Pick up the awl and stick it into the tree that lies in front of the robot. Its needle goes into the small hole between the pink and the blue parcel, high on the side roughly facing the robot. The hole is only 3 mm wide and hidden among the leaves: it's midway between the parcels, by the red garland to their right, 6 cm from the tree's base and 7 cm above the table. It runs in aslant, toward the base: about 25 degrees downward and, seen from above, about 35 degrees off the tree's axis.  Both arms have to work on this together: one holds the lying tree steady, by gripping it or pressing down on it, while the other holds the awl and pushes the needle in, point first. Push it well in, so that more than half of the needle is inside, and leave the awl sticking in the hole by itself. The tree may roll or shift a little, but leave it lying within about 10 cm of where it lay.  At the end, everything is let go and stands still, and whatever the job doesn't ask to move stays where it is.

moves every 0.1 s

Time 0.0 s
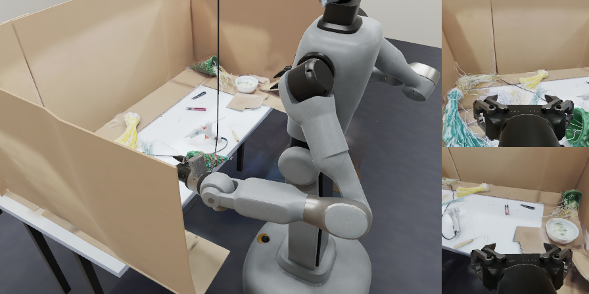C540 R559706604423560521527501596102e682663527 L450707473433527569572499570102e581672384

R491498493495503499495 L505503503498508502495
R481497486489505497495 L510506506495515503495
R473492481487505498491e529459576 L509511502493517503491
R479500478488504495494 L510511503494518504493
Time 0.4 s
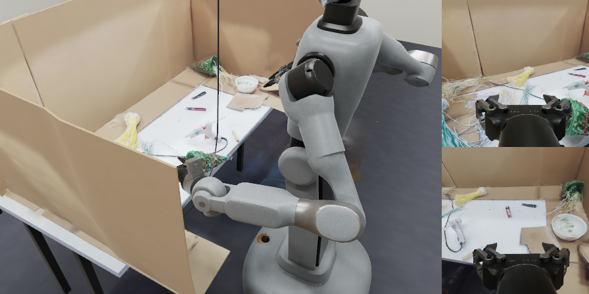C540 R552705601426564519537515592095e686657543 L454708476448528580585506553095e574668378

R482504477489504495491 L509511502494518504490
R481503478488505496494e495482561 L509511503494517504493
R482504481488506496492e488494552 L510511504494517503491
R482505483490506496494 L511511505494518503493
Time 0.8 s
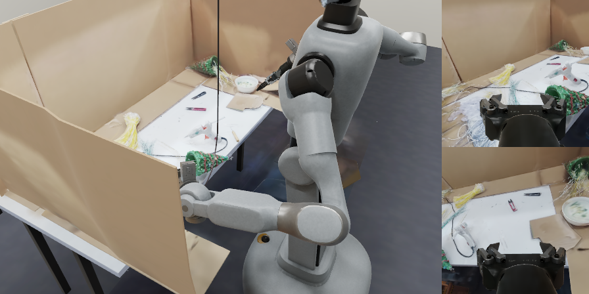C540 R545707594432572514547528584087e685650566 L459712478468532589595514529085e562664373

R483506484490507496492 L509510504493518504490
R483507484489508496495e479511534 L510511504493517503493
R484508485490508496493e478503540 L511511504492517503491
R487511486491508496495 L511511504491517503494
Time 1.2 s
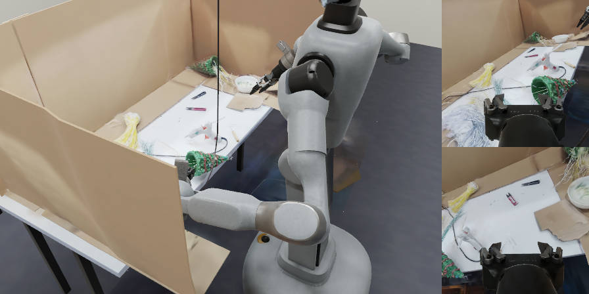C540 R539710588438577511559537572079e677656578 L464715480489541591598521502074e548660370

R488513486490509496492 L510509505491517503491
R488513485490509495494e473506532 L510509505491517503493
R487512485490509495492e471506532 L511510505491517503490
R490514486492508494495 L511510505490517503493
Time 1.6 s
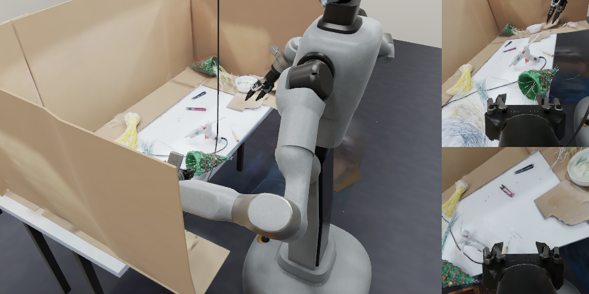C540 R535716582445583508571541558070e666661587 L468719482509552585594524476064e534655370

R488513484491509494492 L511509504489516503491
R487512481491510493494 L510509504489516503494
R486510479492509493491 L511509505489516503492
R486509475492508493493e457527505 L511509505488515503494
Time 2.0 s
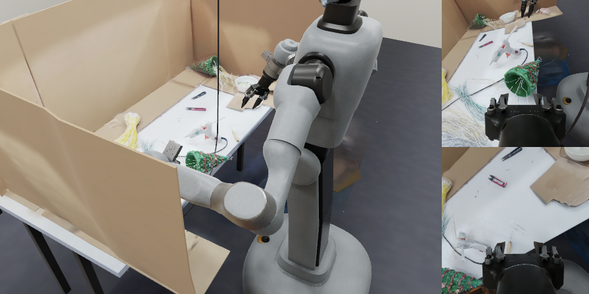C540 R531721575455589505582539542061e653675587 L473722483524565572585522452055e521652374

R486507475493508492489e454521510 L510508505489514502491
R488505479495506492492 L510505506491513502494
R489502481496504494495 L507504504493510502500e480496510
R491502484497504495492e466481538 L506504503495507501494e482492506
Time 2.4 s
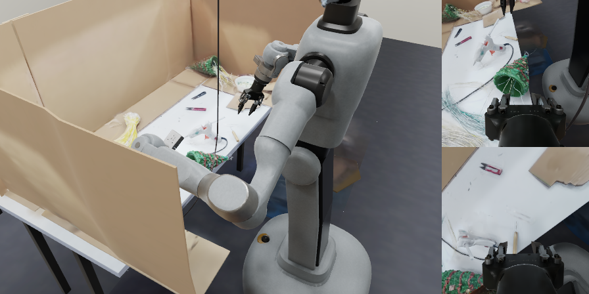C540 R527723566464593501589534531052e637679592 L476724485533574559575518436048e513653378

R494501491500502495493e469473542 L504503501495506501494
R496501494500501496495 L504503501496505501500
R497501495500501497500 L503502503497504501500
R498501494500501497500e481485518 L504503502497503501500e490491503
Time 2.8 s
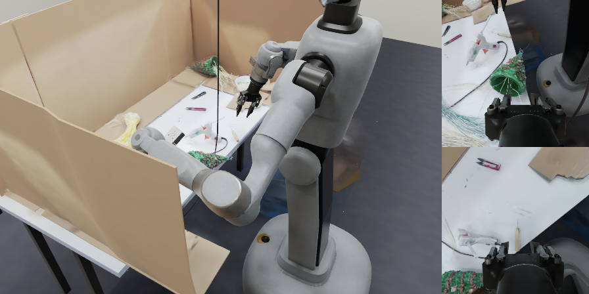C540 R525723563469595501591529528046e627673603 L477726486535578552570515431043e509652381

R498501495500501497500e481484518 L503502502498503501500e488488501
R497501496500501498500 L503502499498504500500
R497501496499501498500 L503502501498504500500
R499501496e486487512 L501502501
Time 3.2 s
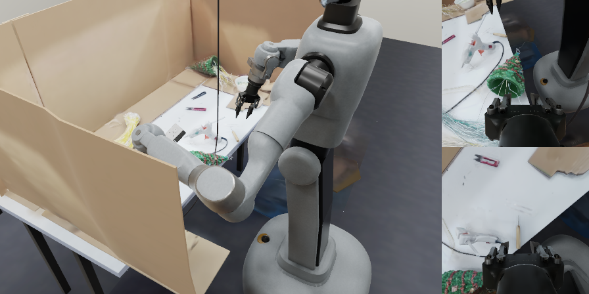C540 R524723561472596500593527526046e622669608 L478726486537579549567514427043e506650382

Re490487511 Le495492500
R500500502 Le495491498
L500501498
hold
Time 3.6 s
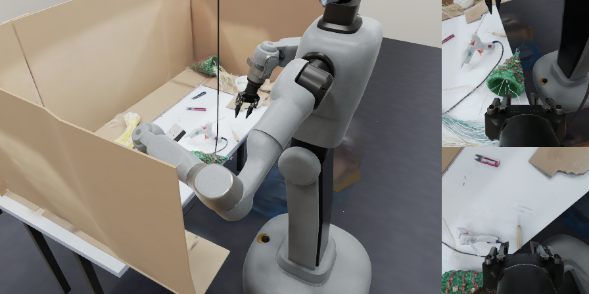C540 R524723561472596501593527527046e620666610 L478726486537579548567513427043e505649382

hold
hold
hold
hold
hold
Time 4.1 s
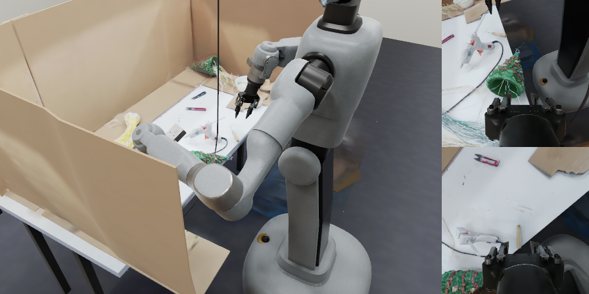C540 R524723561472596501593527527046e618665611 L478726486537579548567513427043e505649382

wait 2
R495514501506501496500 L502506503497500500500
R490528502512502493500 L504512507495500499500
R489526501511500494500e444479513 L506511509496500499500
R490524504510499495500 L504510506497500499500e492500507
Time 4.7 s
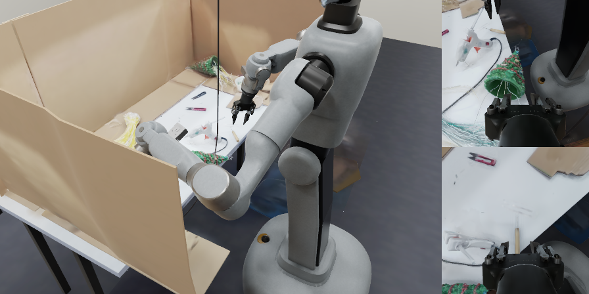C540 R521732561480597513595516527046e603661614 L480730488538581544567509426043e503652385

R490524505509500496500 L503510505497500500500e491496506
R491523503508500496500 L503510504497500500500
R494515503505500497500 L502507502
R495512503502500499494 L503506503
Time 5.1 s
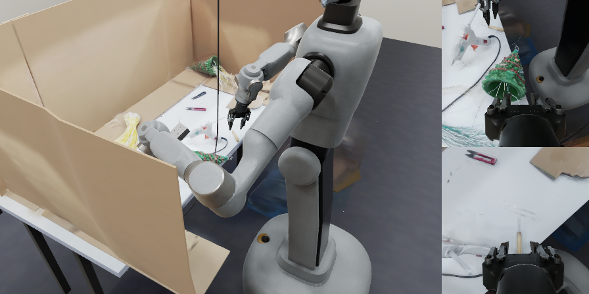C540 R518739562485597521596509528046e591659613 L481733490538583542566507426043e501652387

R498512503501500500494e494493502 L502508503499500500500e495497503
R499512503e494492503 L503508504e493496504
R498508504 L502506502498500499500
R498506503 L500504500
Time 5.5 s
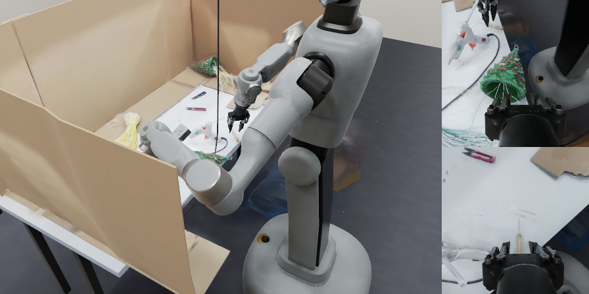C540 R518743564485596522596509528041e589657614 L482735491538583541566506425043e500651388

R499505501500500500488 L501504502
R500506500500500500488e495494502 L502506502
R499506500500500500491e494492503 L503507503e497496500
R498505503 L503507502e496495500
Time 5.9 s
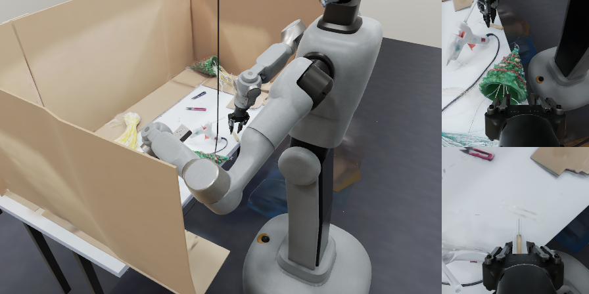C540 R518745564485596522596509528030e588656614 L483737492538583540566506425043e499651389

R498503502 L501504500
R500502500 L499502500
hold
hold
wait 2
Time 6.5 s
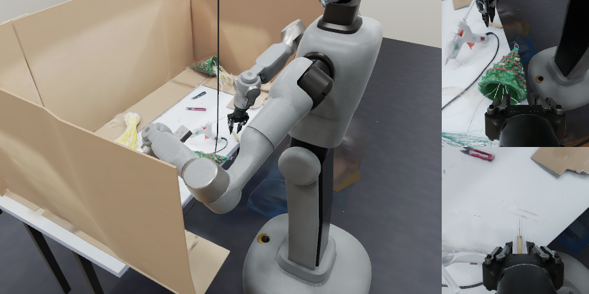C540 R517746564485596522596509528029e588656614 L483738492538583540566505425043e498651389

R500501500500499500471 L500501500500499500460
R500500500500499500471 L500500500500500500460
R500500500500500500481 L501500499500500500469
R500500500500500500490 L500500500500500500487
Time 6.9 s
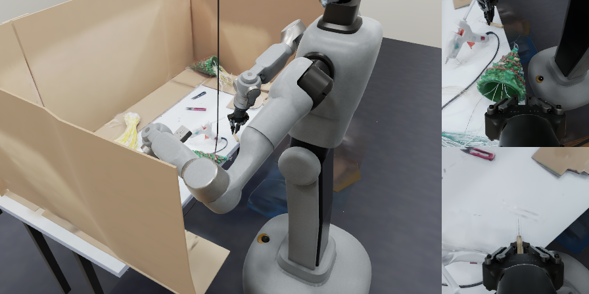C540 R517746564485596522595509528012e588655615 L483738492538583540567505426015e498651389

R500500500500500500490 L500500500500500500487
R500500500500500500490 L500500500500500500487
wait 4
R503485498497497501490 L500501500502501501490
R505471495495494503490 L500501500504501502490
R503464495495493504490 L499502500504501503490
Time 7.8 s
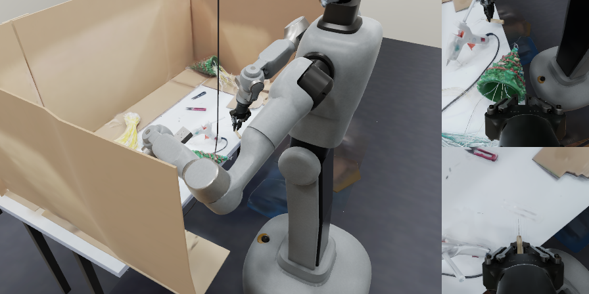C540 R519740563482597517594511533012e591652617 L483738492537582543566509425015e499650388

R500464489498490501490 L499502500504501503490
R497464486501488499490 L499502500504502503490
R494467485502488499490e475474504 L499502500504502503490
R494473478502487497490e465473500 L498502500504501503490
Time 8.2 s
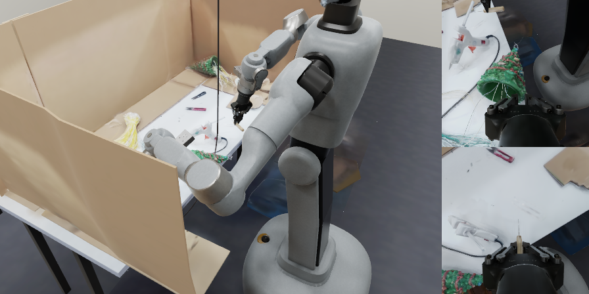C540 R519728557483597514588509547012e587645618 L483739493535581547564516425015e500649386

R494477473503485496490 L498502500504501503490
R495482475502487496490 L499502500503501502490
R496487473501488496490e464482489 L499502500504502502490
R495489469501488495490e458476486 L498502500504502503490
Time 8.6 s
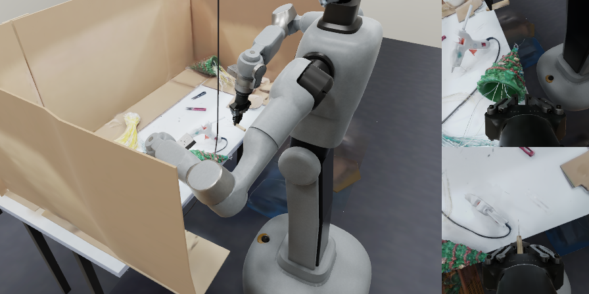C540 R518721546487598513578502562012e573639615 L482740493534579550562522424015e501648384

R493489470501488496490 L498502499504501503490
R494493470499488497490 L498502499504501503490
R497497466496489496490e475491485 L498502499504501503490
R497497466495490496490e476491485 L498502499503501503490
